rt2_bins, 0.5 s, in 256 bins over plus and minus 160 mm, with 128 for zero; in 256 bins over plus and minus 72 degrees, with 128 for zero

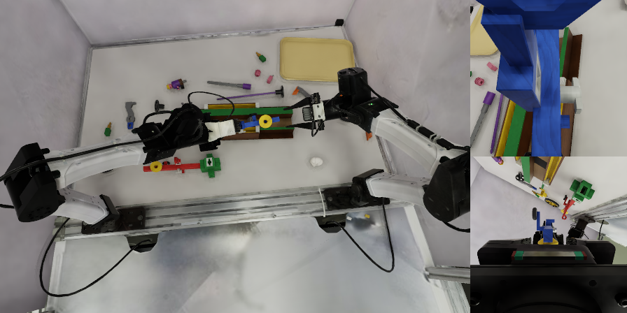R 215 -176 215, 6 95 -31, -89 -9 -45, 46. L 214 9 180, 37 -72 -58, -89 -10 -44, 14. Camera -145 5 885, 36 -2 -93, -9 -100 -2

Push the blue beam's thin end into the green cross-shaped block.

0 128 144 123 128 128 128 128 128 129 127 128 128 128 255
